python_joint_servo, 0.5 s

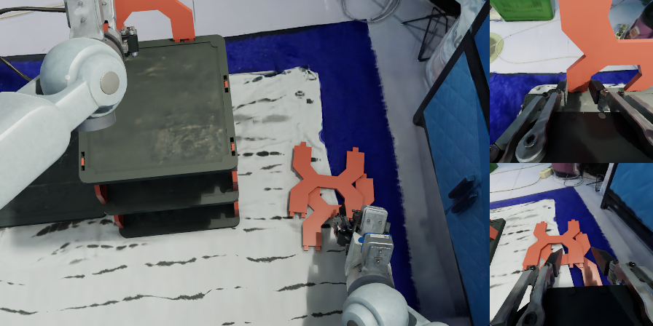R joints -70 70 -9 83 41 0 43, 437 -180 62, 76 -17 -62, -23 -97 -2, 57. L joints -10 -43 61 -88 -108 20 -44, 692 222 350, 70 -1 -71, -1 -100 0, 36. Camera 109 79 1188, 37 -4 -93, -12 -99 0
right.servo_j([-1.219, 1.230, -0.160, 1.455, 0.707, -0.003, 0.757])
right.gripper.move(0.057)
left.servo_j([-0.181, -0.756, 1.066, -1.528, -1.890, 0.353, -0.760])
left.gripper.move(0.036)

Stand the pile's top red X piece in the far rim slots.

right.gripper.move(0.058)
left.servo_j([-0.149, -0.738, 1.078, -1.571, -1.820, 0.260, -0.759])
left.gripper.move(0.000)
